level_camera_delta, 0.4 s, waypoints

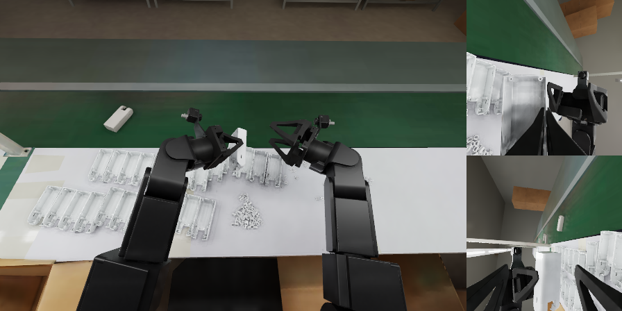R 113 422 312, -84 9 54, 14 99 6, 72. L 21 426 288, 80 37 47, 44 -90 -4, 2. Base. Camera 609, 2 86 51, 100 -2 0

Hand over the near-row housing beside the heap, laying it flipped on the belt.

R486490494497498515501 L499486541499499473498 B499500500
